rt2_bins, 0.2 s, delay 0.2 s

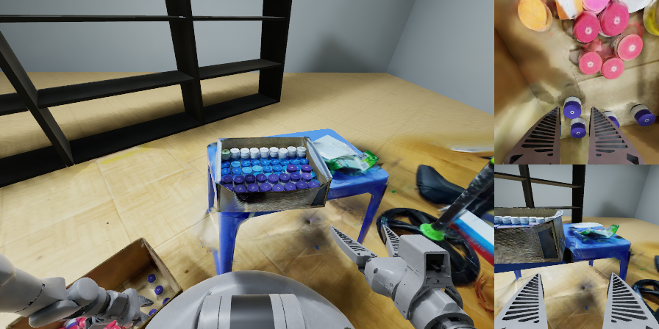R 334 -275 535, 93 -4 -37, -2 -100 4, 118. L 312 369 43, 18 -29 -94, 87 50 1, 53. Base. Camera 42 22 970, 79 -3 -61, -2 -100 2

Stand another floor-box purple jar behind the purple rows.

0 128 128 128 128 128 128 3 128 127 128 127 128 128 137 128 128 128
